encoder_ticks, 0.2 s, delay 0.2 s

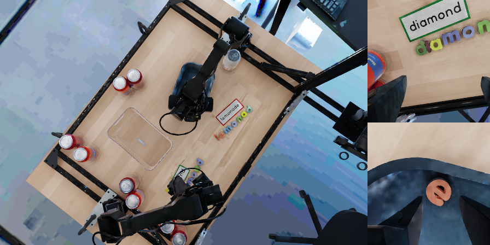R joints 0 115 79 -50 -3 -33, -3 -78 35, -6 9 -99, 84 54 0, 31. L joints -38 101 92 -81 1 -116, -204 214 173, 0 1 -100, -22 -98 -1, 65. Camera -89 99 1218, 6 -9 -99, -81 -59 1
2043,3353,2943,1484,2014,1670,31,1611,3199,3090,1122,2057,723,65

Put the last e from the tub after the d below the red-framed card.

2045,3355,2927,1504,2017,1669,31,1611,3199,3090,1122,2057,723,66
